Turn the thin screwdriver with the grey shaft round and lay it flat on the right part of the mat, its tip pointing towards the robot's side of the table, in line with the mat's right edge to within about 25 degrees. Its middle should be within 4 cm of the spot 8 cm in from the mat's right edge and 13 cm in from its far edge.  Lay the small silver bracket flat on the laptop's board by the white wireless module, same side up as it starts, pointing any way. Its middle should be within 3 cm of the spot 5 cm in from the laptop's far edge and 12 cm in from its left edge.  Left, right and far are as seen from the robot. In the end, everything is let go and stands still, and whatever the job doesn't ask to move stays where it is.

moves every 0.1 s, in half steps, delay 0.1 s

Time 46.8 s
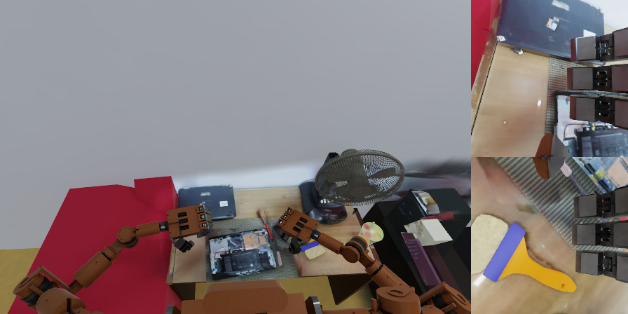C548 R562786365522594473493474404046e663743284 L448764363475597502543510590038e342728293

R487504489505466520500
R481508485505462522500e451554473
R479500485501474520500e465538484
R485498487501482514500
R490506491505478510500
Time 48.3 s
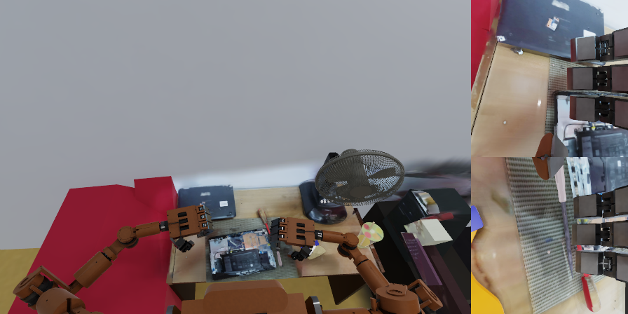C548 R557790359507600494550492414046e649754289 L448764363475597502543510590038e342728293

R496502498502490502500
R496502498502494502500
R498500498502494504500
R496500496502492504500
R496502498502492502500e479510511
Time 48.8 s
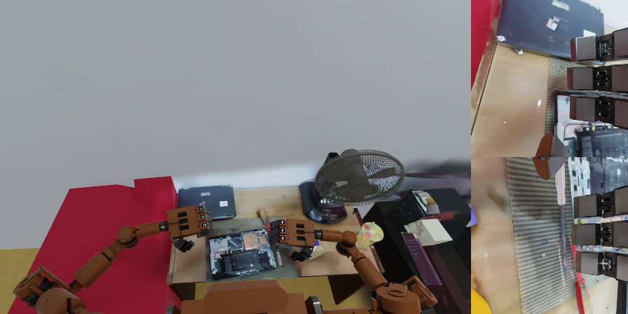C548 R556790359504600497557495418046e646755292 L448764363475597502543510590038e342728293

R496502498502492502500e477510511
R496502498502492504500
R496502496502490504500
R496502496502490504500
R496500498502492504500
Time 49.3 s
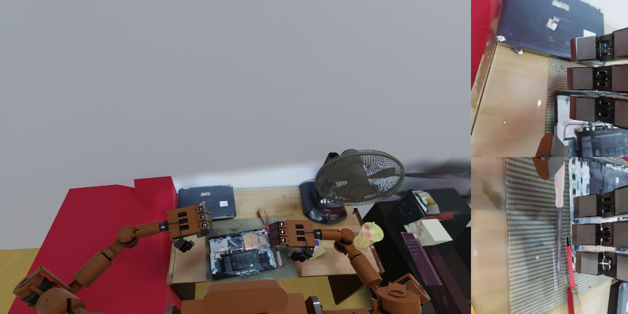C548 R555791358501600499563498423046e642756295 L448764363475597502543510590038e342728293

R496500500
hold
hold
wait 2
R498510496
R494522492
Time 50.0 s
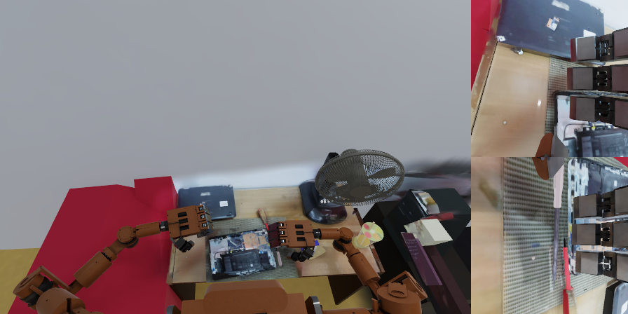C548 R555792358500600500565500424046e641756296 L448764363475597502543510590038e342728293

R493524490
R494516492
R500512496
R502516498
R504516498e486508499
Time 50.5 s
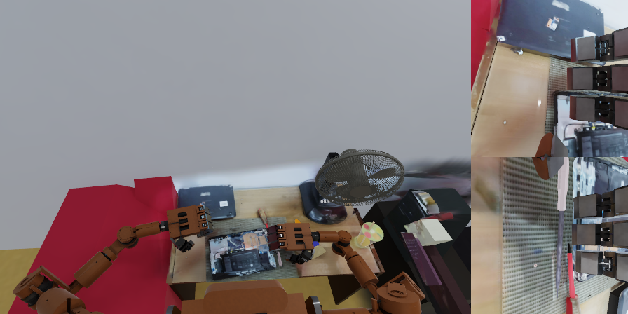C548 R554796356500600500565500424046e640757295 L448764363475597502543510590038e342728293

R504512498e488506499
R508510498
R512508501
R508506500
R508504498
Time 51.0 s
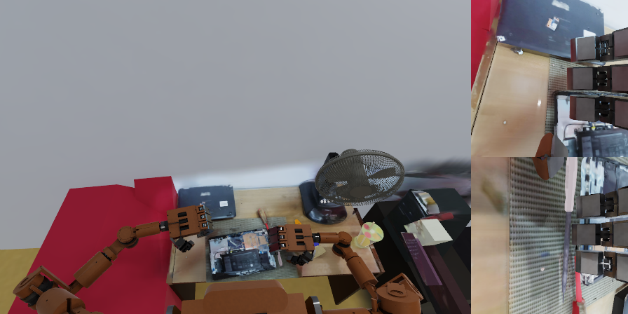C548 R555798356499600499565500424046e638758295 L448764363475597502543510590038e342728293

R512502499
R512502499
R510502499
R510502499
R510500499
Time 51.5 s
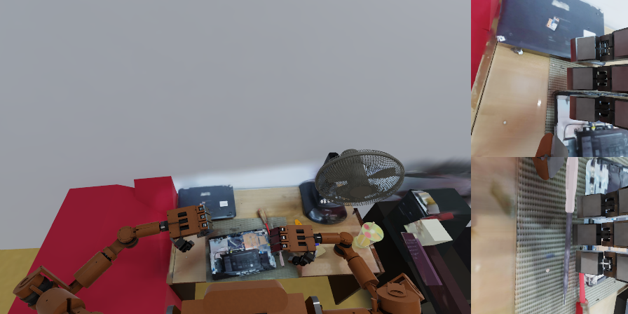C548 R557799356499600499566500425046e639758295 L448764363475597502543510590038e342728293

R506500500
R506500500
R506500498
R506500498
R506500500
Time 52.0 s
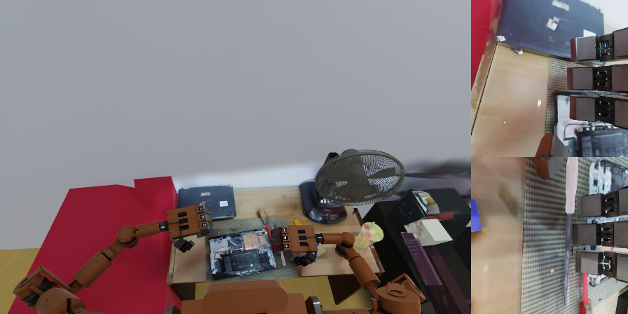C548 R559799355500600499566500425046e640757294 L448764363475597502543510590038e342728293

R506502500
R504502500
R504500498
R506500498
R506500500
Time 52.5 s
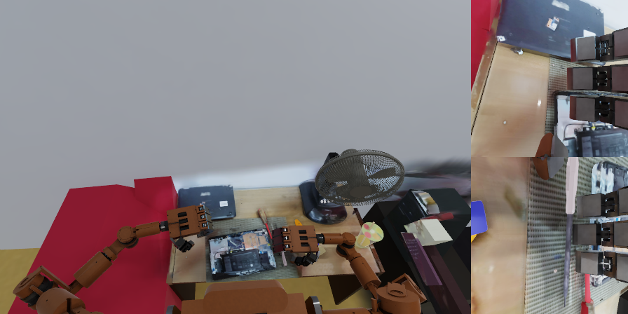C548 R560799355500600499566500425046e640757294 L448764363475597502543510590038e342728293

R504500500
R504500500
R506500498
R506500498
Re492504500
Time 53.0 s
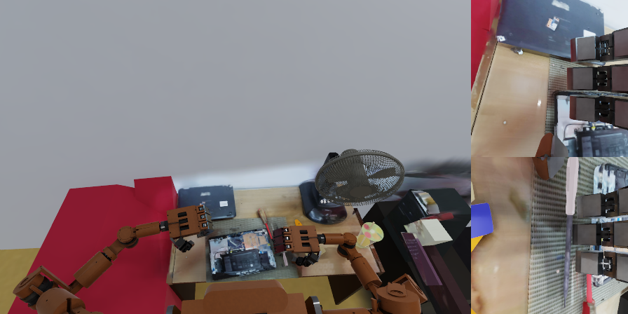C548 R561800355500600499566500425046e640757294 L448764363475597502543510590038e342728293

Re490504499
hold
hold
hold
hold
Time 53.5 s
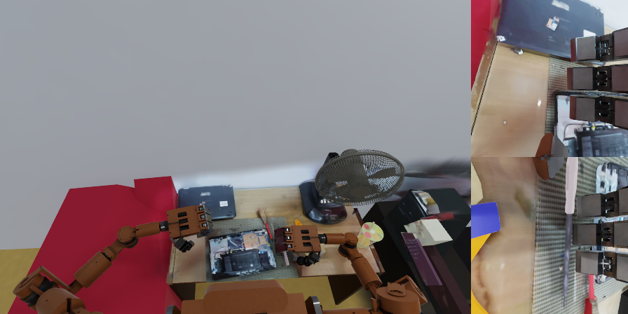C548 R563799356500600500565500424046e638757296 L448764363475597502543510590038e342728293

R490504501500484500500
R482506503500468500500
R476504505502464500493
R478506505502466500493
R488504505500480500500
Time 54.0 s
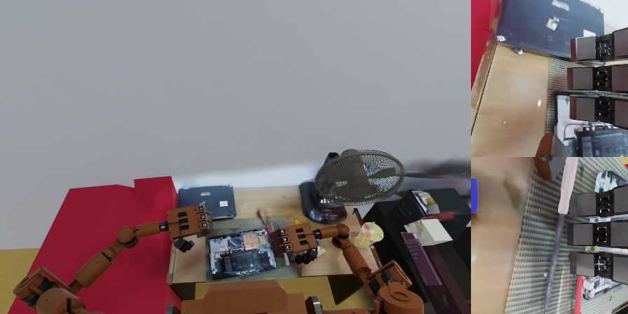C548 R559801356500600500580500440038e632755307 L448764363475597502543510590038e342728293

R492498502500494500492
R496502500500500500493
R500506500500500500494
R500506500500500500492
R500504502500500500492
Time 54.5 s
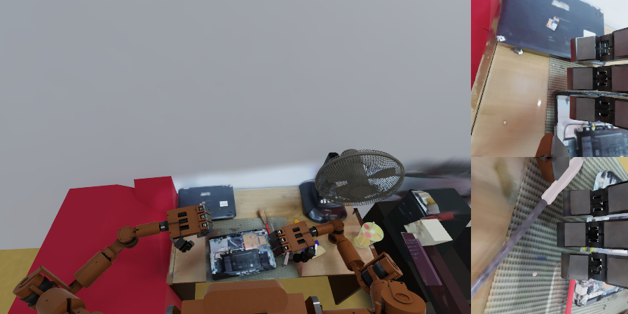C548 R558802356500600500583500444022e627754313 L448764363475597502543510590038e342728293

R500504500500500500491
hold
hold
hold
hold
